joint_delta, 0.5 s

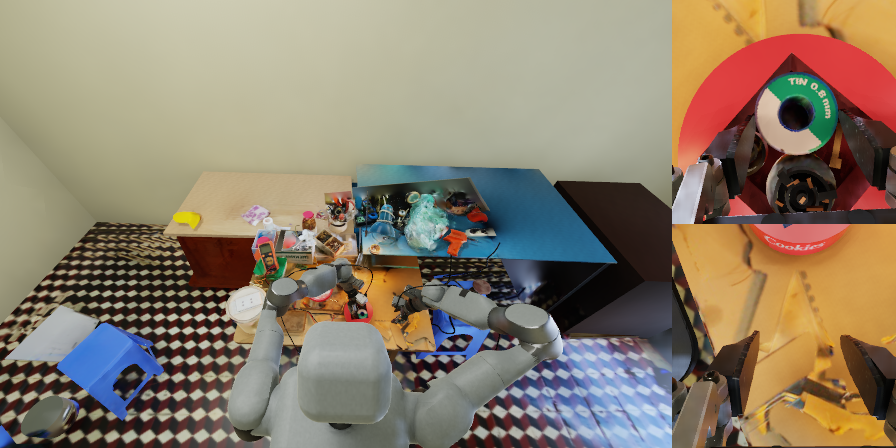R joints 56 33 -122 100 63 -20 -31, 442 -245 130, 12 32 -94, 94 -34 0, 55. L joints -13 -88 78 -44 -29 -6 66, 496 -101 38, -25 -34 -91, -80 60 0, 54. Camera -114 9 1317, 69 2 -72, 4 -100 1

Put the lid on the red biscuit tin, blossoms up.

R436579545445537529505501 L476530493463491517507499
